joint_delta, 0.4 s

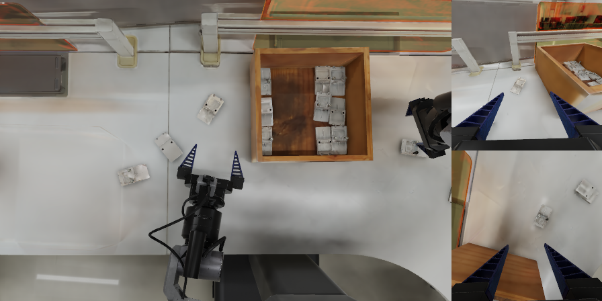R joints -58 -61 54 -95 -64 88 27, 400 -304 136, 9 -24 -97, -94 -33 0, 78. L joints 31 17 -12 -117 14 2 95, 342 215 120, 95 -16 -27, -17 -99 0, 103. Camera 303 204 952, 5 -2 -100, 0 -100 2

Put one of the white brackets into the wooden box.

R590449465546453418517497
